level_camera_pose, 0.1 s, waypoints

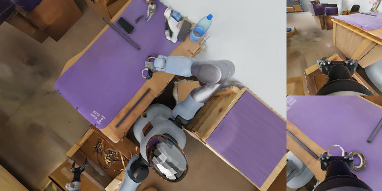R 30 1045 276, -30 96 2, 5 0 100, 83. L -567 1152 -483, -17 69 70, 97 -1 25, 103. Camera 1739, 0 100 8, 100 0 0
R508761319470596502505500600083 L358788129483569570597499525103

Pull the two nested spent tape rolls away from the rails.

R500764314471596503508500600079 L358788129484570570597499523103
